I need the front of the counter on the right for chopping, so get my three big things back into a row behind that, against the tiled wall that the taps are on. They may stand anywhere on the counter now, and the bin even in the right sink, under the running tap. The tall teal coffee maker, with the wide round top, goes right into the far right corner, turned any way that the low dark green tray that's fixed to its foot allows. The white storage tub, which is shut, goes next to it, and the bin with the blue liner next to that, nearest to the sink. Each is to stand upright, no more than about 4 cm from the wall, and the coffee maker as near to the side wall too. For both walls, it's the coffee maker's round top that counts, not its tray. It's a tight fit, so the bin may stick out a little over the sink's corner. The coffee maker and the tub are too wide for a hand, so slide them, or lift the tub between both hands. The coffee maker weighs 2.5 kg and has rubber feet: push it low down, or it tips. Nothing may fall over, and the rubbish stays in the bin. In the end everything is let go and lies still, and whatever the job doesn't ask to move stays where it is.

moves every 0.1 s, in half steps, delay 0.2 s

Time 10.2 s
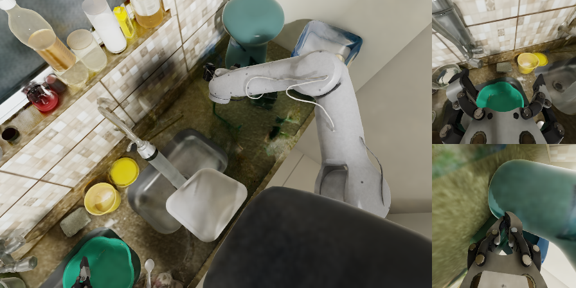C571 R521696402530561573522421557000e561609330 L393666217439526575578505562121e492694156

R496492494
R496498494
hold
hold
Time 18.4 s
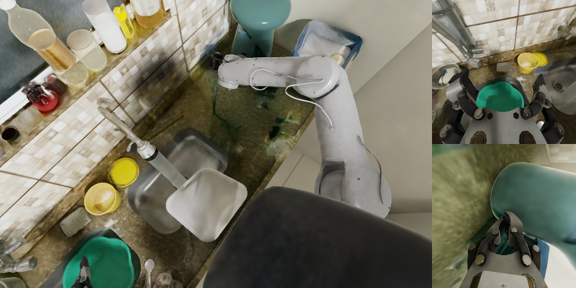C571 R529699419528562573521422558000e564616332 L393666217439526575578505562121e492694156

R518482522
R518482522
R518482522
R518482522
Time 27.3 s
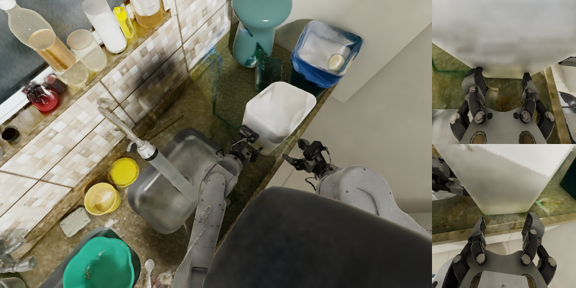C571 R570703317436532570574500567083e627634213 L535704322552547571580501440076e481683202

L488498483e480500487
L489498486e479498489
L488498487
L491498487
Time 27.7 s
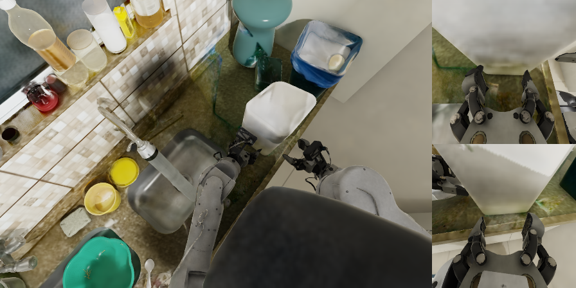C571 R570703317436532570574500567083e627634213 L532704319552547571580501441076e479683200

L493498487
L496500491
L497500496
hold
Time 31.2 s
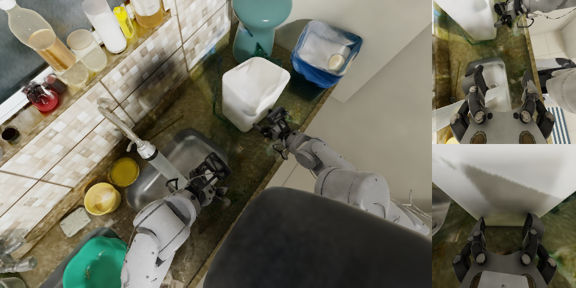C571 R541703352438533571575500566083e630671245 L499662279547565560570514430076e443662183

R470496541 L467460468499502511500
R468498544 L465454462499504511500e464432468
R473496540 L466458469499504511500e466426465
R470496545 L478478486500500509500
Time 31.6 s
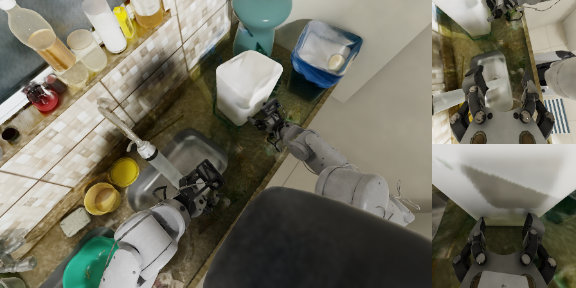C571 R536703360438533571575500566083e627677255 L492654271544569558567518428076e436652178

R463498555 L495494497
R458496561e476518578 Le490468484
R457494563e476514578 Le487460482
R458494560 L496502500
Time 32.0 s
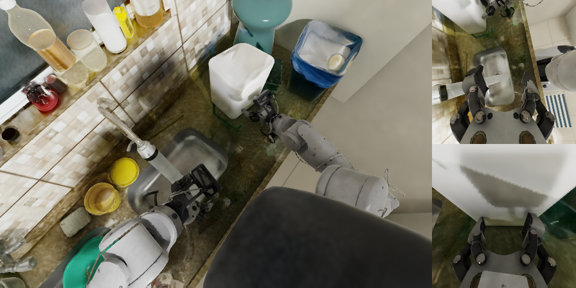C571 R529703370438532571575500566083e623682266 L490651269542570558566520428076e432644174

R461494559
R468494549
R476496539 Le491468487
R479498532 Le492464485
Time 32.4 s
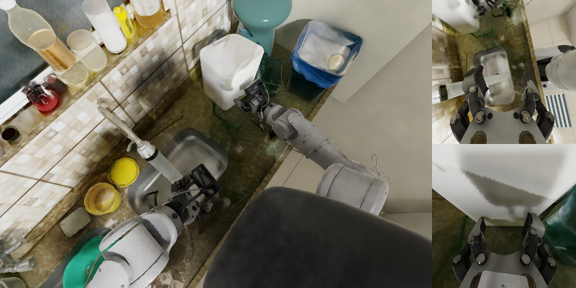C571 R522702381437532571575500566083e618684278 L489651269541571557566520428076e431640172

R480498530 L496500500
R480498530
R480498530
R480498530
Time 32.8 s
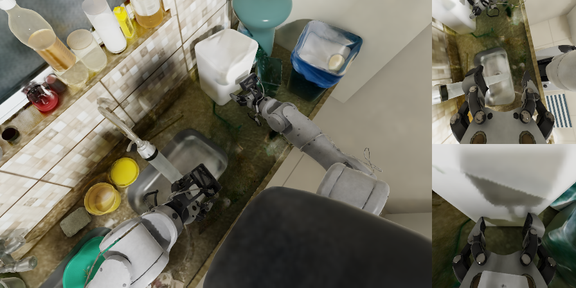C571 R518702386437532571575500566084e614685284 L489651269541571558566521428076e430637171

R480498530 Le496480491
R480498530 Le496480489
R481496528
R486496518
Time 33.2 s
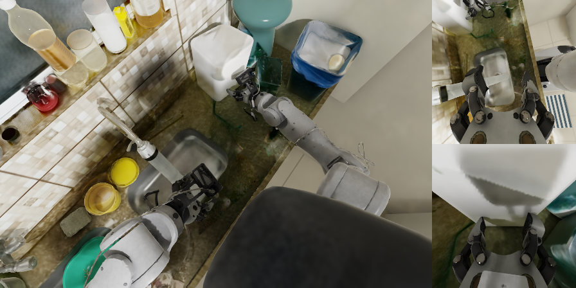C571 R515702392437532571575500566084e610685289 L489651269541571558566521428076e430636170

R494498508
hold
R505500494
R510498489
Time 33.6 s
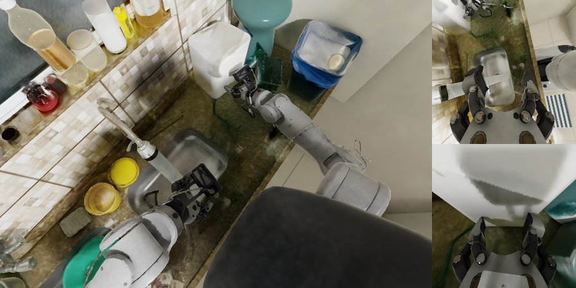C571 R513702394437532571575500566084e608685291 L489651269541571558566520428076e430635170

R513498488
R513498488
R511498488
R511500488
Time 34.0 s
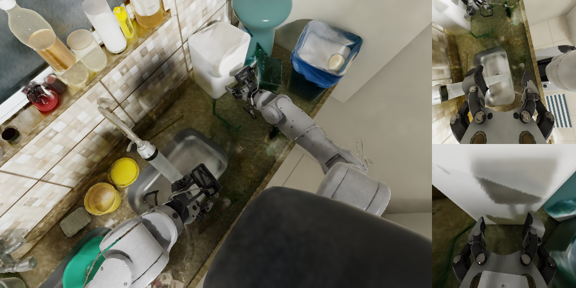C571 R515701392437532571575499566084e610685289 L489651269541571558566520428076e430634170

R510500489 Le498490495
R507502495 Le498490495
hold
hold
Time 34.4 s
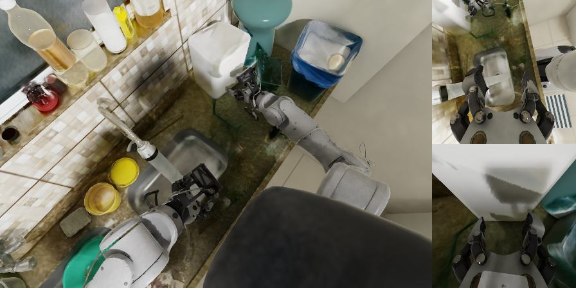C571 R517701390437532571575499566084e612685287 L489651269541571558566520428076e430634169

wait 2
R512472477
R522446453
R523438460491498482500
R525450477479494462500
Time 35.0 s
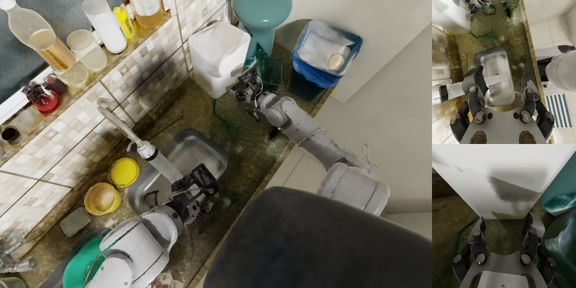C571 R519695386437532571575500566084e614682288 L489651269541571558566520428076e430633169

R522434496478492455500
R524428506479492453500
R526422511480492452493
R533420515478492451493e499352616
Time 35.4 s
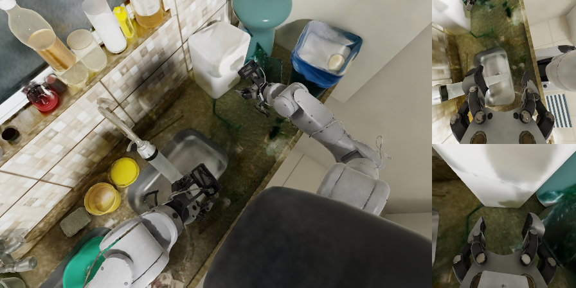C571 R525689381449563558571492570084e618670299 L489651269541571558566520428076e430633169

R545414514478492451489e501326599
R560410515480492447492
R578406506479494449488
R597404500480496452491
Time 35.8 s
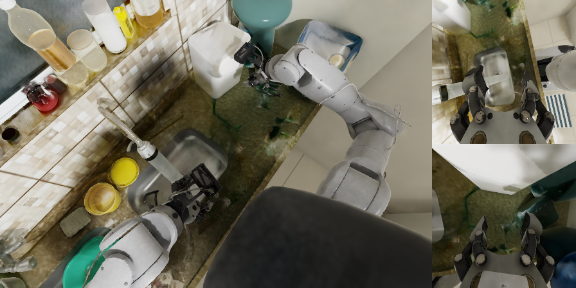C571 R533675381472587540561484578072e617643317 L489651269541571558566520428076e430633169

R606410494486496461488
R639412488485500463492e524306436
R665408494491504469492e535332414
R660424498498506474500
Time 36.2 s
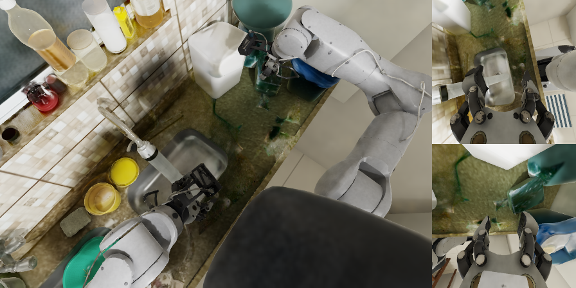C571 R549662376495597523550482585058e618614317 L489651269541571558566520428076e430633169

R638460494495504484500
R628476500495502488500e524452436
R608492508497502492500e512456450
R593498511499504493500
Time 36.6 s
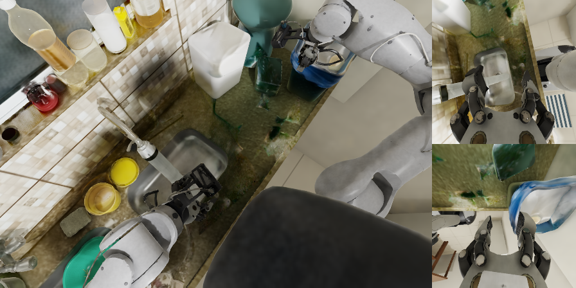C571 R577653376508598519547479586054e623595304 L489651269541571558566520428076e430633169

R553500507498504495500
R521498504e497490492
R504498502e496490495
R504498502
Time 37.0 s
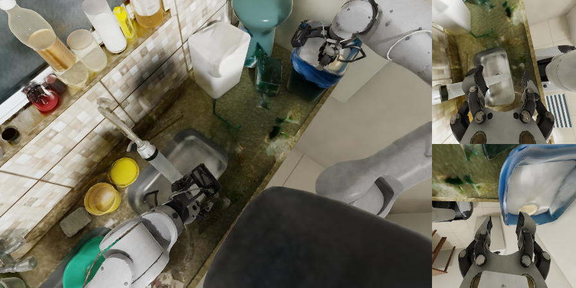C571 R588653377511598518548478585054e624591299 L489651269541571558566520428076e430633169

hold
hold
hold
hold
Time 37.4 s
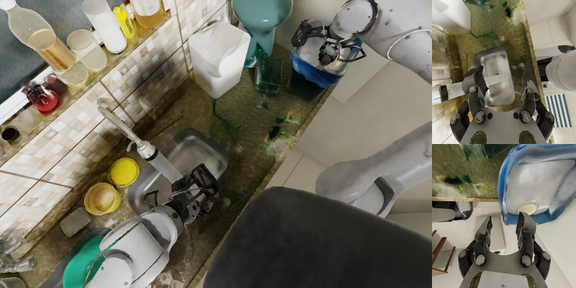C571 R589653377512598519548478585054e624590299 L489651269541571558566520428076e430633169

R504526502
R504552505
R504568502e489486499
R502568501499498502500e482478500
R512562499499498497495
R510560498497500496495
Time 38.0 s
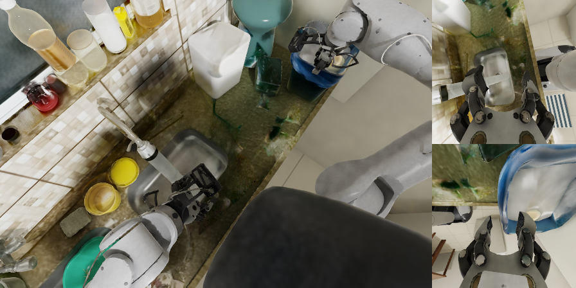C571 R589664379510598520548478585054e623590300 L489651269541571558566520428076e430633169

R503554499498500499483
R500548500498498499486e492504512
R500536500498500499491e491500509
R504530497
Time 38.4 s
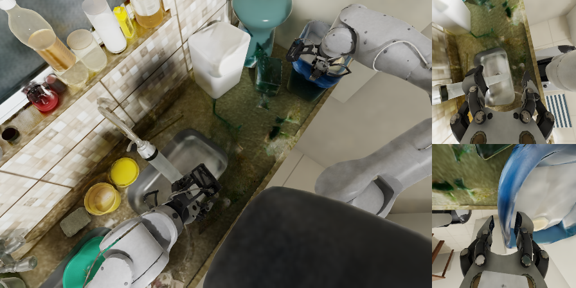C571 R590674379510598519548478585038e622590301 L489651269541571558566520428076e430633169

R502520496498500499462
R499510497500498500463
R498508495498498499476
R498508495498500499491
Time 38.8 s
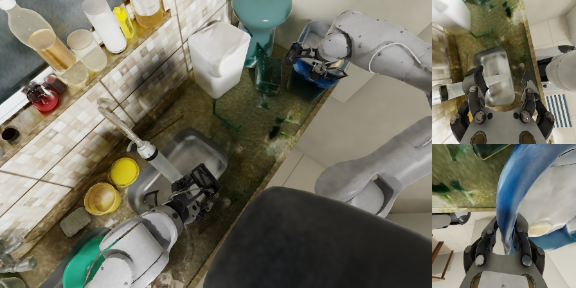C571 R590676380511597520548477585010e621590302 L489651269541571558566520428076e430633169

R498508495497500501491
R498508495497498501491
R496492491
R494476490
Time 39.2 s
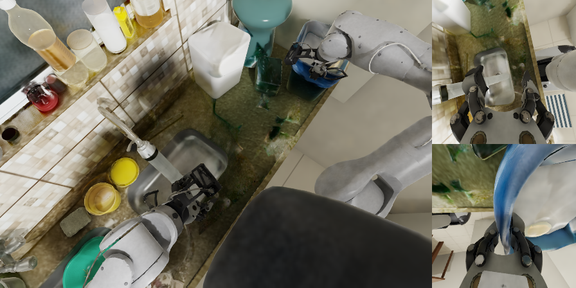C571 R590676380511597520548477585009e621590302 L489651269541571558566520428076e430633169

R493464492
R496454500
R499464506
R500476509507502499491
